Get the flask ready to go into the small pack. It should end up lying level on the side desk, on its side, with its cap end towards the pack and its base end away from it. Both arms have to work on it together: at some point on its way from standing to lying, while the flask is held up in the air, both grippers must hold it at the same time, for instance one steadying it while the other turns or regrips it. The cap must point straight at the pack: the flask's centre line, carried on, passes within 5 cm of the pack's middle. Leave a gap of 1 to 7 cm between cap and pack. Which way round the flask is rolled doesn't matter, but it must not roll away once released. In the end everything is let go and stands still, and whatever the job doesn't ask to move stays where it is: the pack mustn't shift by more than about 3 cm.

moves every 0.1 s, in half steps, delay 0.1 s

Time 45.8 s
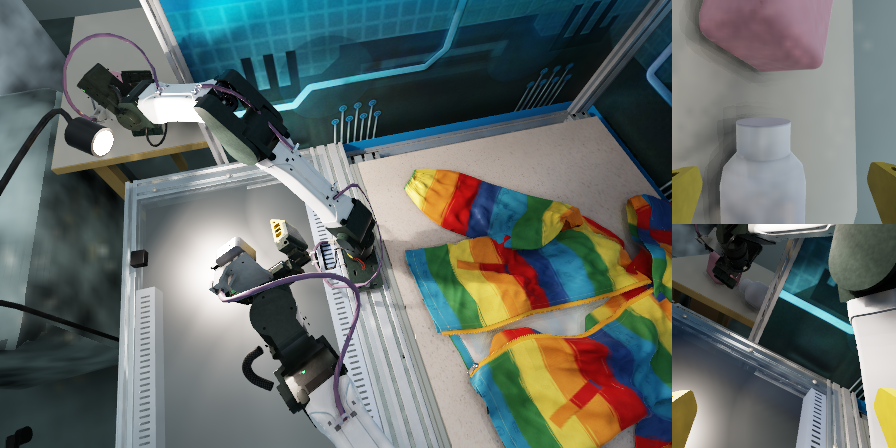C562 R468638315459508591581458541092 L387664421472555579499418557089

L496436501515502508500
L496438501515502508500
L494438501512502511500
L493442496509502515500
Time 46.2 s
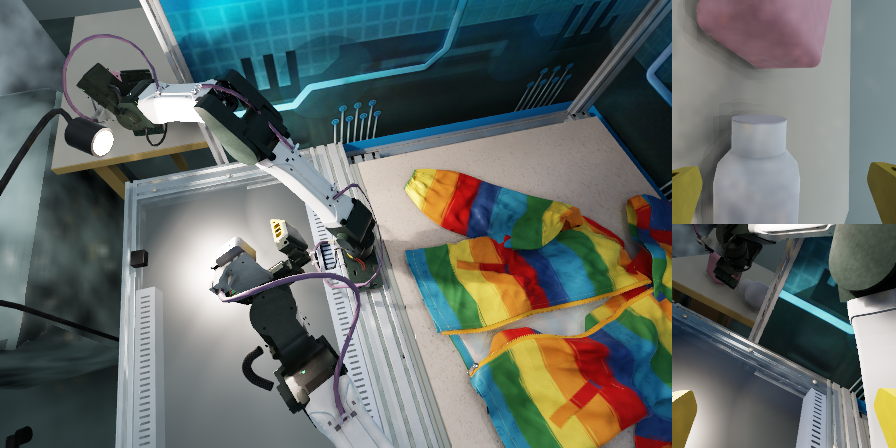C562 R468638315459508591581458541092 L387664421473554580495416555089

L491444496508502516500
L491444496506504518500
L491444496506504518500
L491446494506504518500
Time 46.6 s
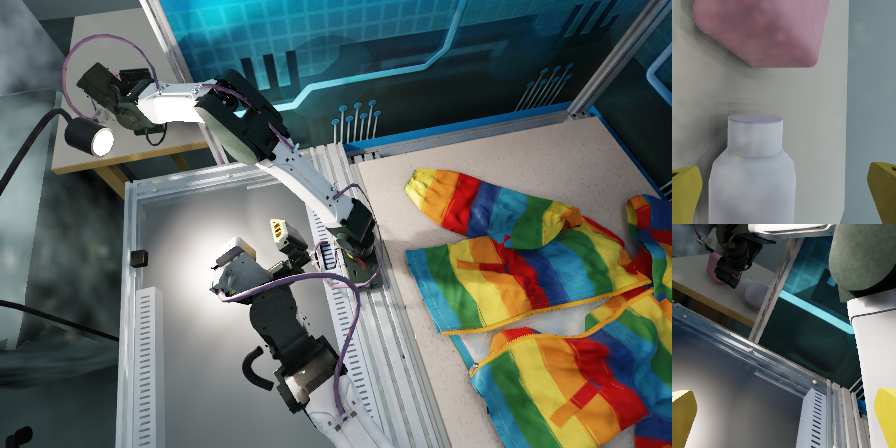C562 R468638315459508591581458541092 L387663421473553580494416554089

L493450494506504518500
L494454492504504516500
L494454492504502516500
L494454492504502516500
L494454492504502516500
L494454492504502516500
L494454492504502516500
L494456492504502516500
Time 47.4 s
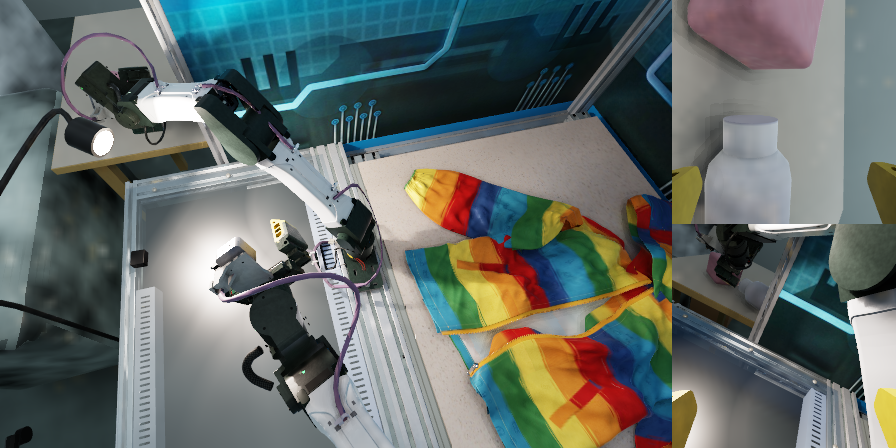C562 R468638315459508591581458541092 L387662421473552581495416553089

L494462492504502516500
L495478495501502511500
L499498496499502506500
L501510496
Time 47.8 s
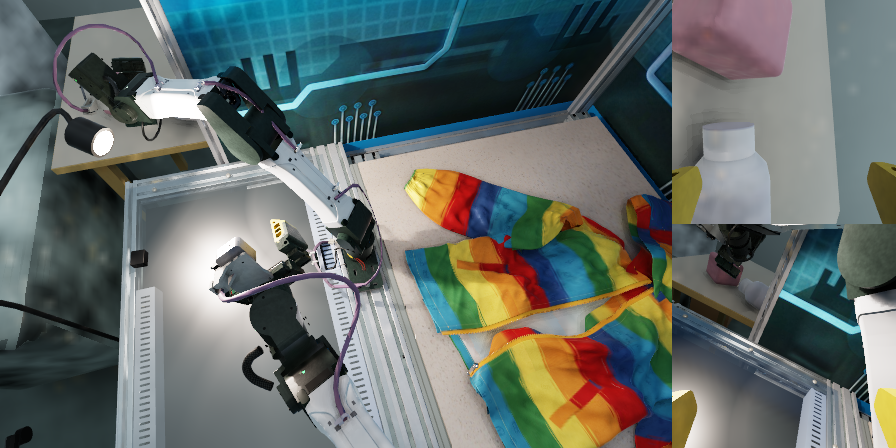C562 R468638315459508591581458541092 L386655421469548582500414551089

L501510496
L501510496
L501510496
L501510496
L501510496
L501510496
L501510496
